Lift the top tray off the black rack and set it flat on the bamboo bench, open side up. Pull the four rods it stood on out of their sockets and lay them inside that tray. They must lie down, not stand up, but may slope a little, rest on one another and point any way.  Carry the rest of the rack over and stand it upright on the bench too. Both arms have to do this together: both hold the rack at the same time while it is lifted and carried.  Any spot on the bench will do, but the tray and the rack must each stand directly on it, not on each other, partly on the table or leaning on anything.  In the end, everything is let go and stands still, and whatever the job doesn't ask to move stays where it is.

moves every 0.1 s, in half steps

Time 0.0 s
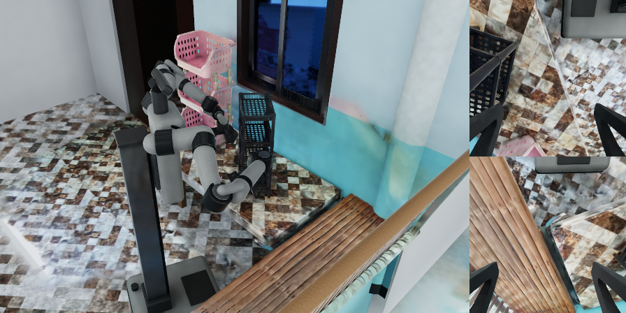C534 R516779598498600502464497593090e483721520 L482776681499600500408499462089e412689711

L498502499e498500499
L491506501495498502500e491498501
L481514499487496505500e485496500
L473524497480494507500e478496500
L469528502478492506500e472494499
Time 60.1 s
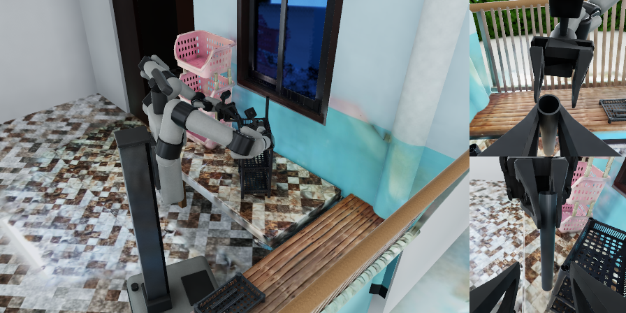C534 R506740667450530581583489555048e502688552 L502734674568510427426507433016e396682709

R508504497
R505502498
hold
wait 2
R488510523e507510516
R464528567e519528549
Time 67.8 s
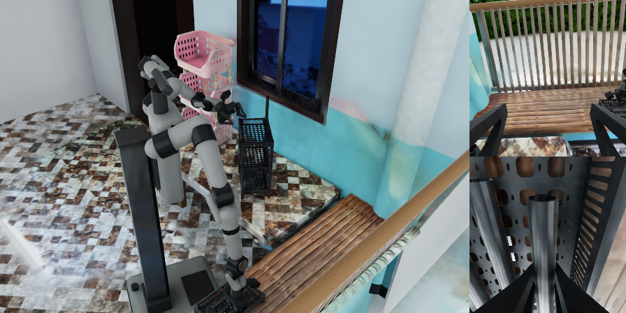C534 R499865511493600493568499426016e486733537 L502734674567510427426507433081e396682709

hold
hold
R499500502500500500527
R499500502500500500527
R499500502500500500522
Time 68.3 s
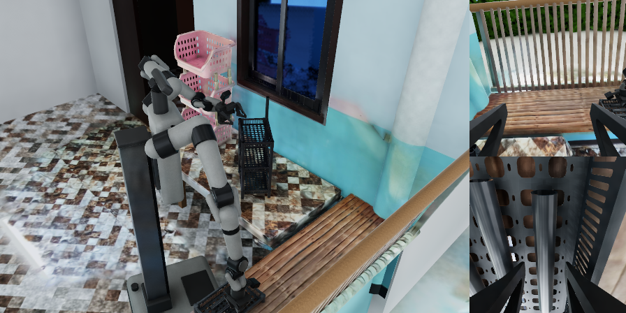C534 R499865511493600493568500426040e486733537 L502734674567510427426507433081e396682709

R500500500500500500505
hold
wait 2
R502488501
R500476500
R500470500
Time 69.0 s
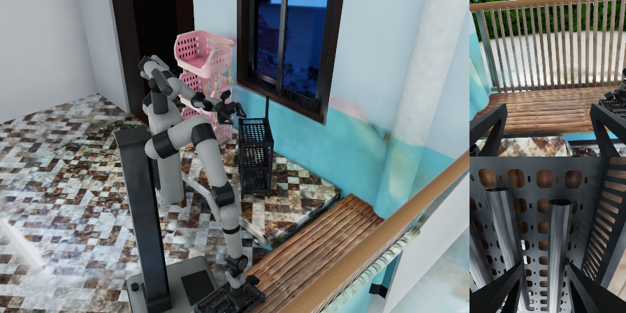C534 R498863514493600496568502427042e486731536 L502734674567510427426507433081e396682709

R502464484
R500464485
R499466491
R499468493
R499480491
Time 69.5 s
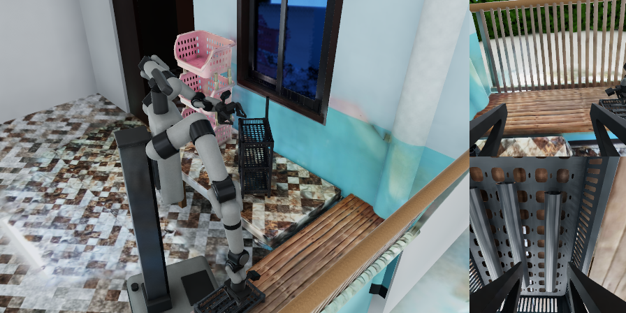C534 R499856513494600495568501427042e487723532 L502734674567510427426507433081e396682709

R498478490504498500500
R496472494512494498500
R497466492514492497500
R498466490512492496500
R496476494509494499500
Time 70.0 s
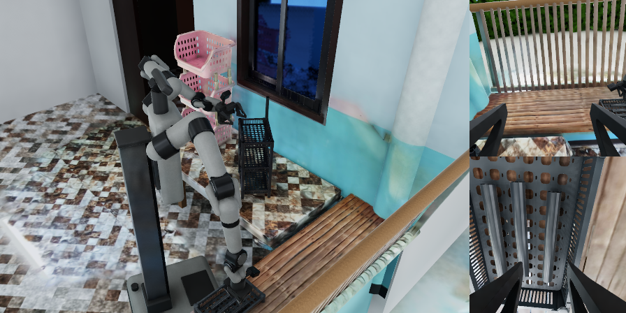C534 R499849513496600504572506431042e486717529 L502734674567510427426507433081e396682709

R495488496
R496496498
R493500501
R494500500
R494500500
R494500500
R496500500
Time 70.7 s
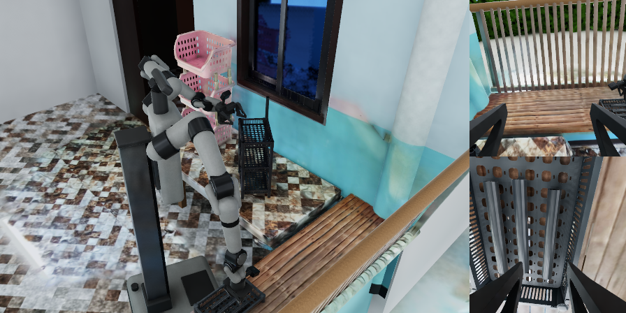C534 R499848512496600505572507431042e486715528 L502734674567510427426507433081e396682710

hold
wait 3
L511506515501492503500e502502501
L543518563501474507500e511510505
L579530628503452514500e522518509
L599536684504432517500e534526512
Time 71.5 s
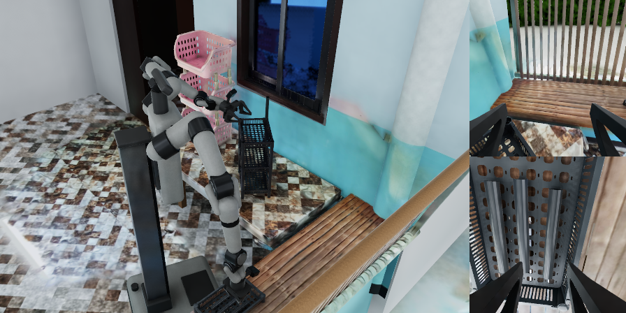C534 R499848513496600505572507431042e486715528 L513739693583517447446503416081e399685711

L601530712504422517500e542528513
L584528721501418518500e547528511
L560520706499422517500e549524507
L537512673498432516500e545520506
L521506628495446513500e538514503
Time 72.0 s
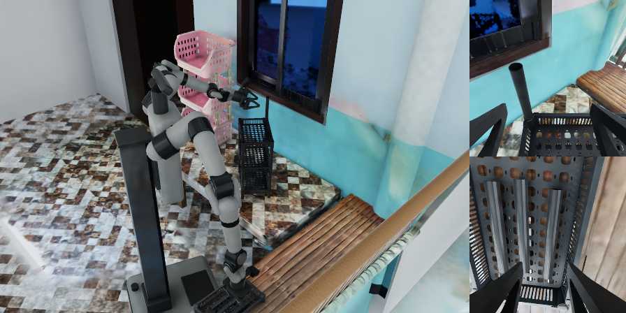C534 R499848513496600505572507431042e486715528 L528746746594532512512501401081e410690713

L510502571495468507500e525508502
L506502522499490502500e511504500
L503502503
hold
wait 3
L522506505e517512501
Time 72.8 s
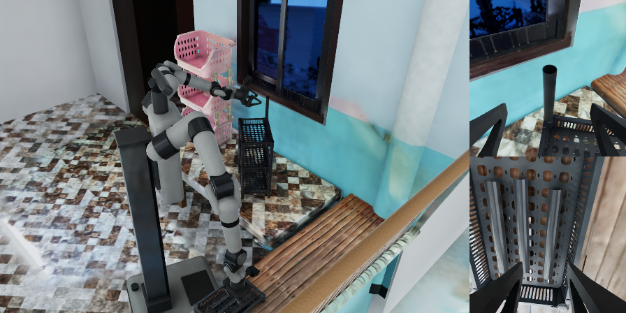C534 R499848513496600505572507431042e486715528 L529746753592534520522500402081e414693713

L563520515e556542501
L595532511e584564496
L583536493e573556491
L540534482495504502500e535530493
L508522486497502503500
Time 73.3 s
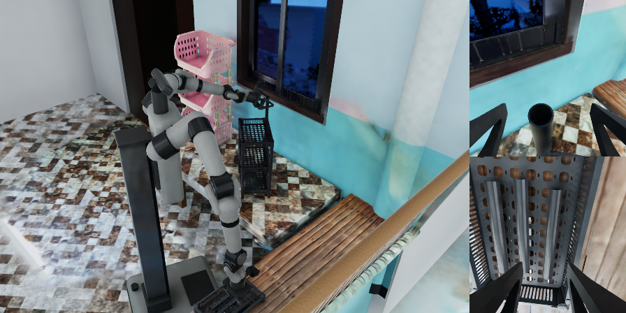C534 R499848513496600505572507431042e486715528 L545751754592534520521499402081e427702712

L496504505
L496498505
L498498504
hold
hold
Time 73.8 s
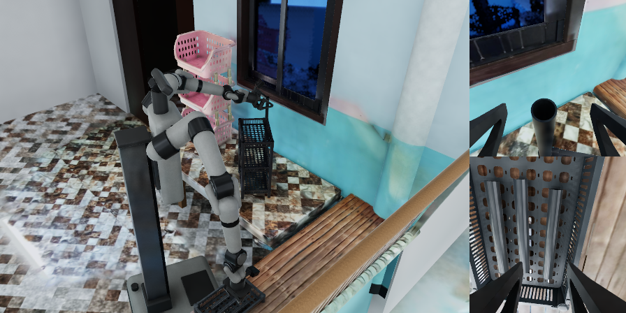C534 R499848513496600505572507431042e486715528 L544752754592534520522499402081e427702712

hold
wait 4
L500500500500502500460
L501500498500502500460
L500500500500500500460
L501500498500500500460
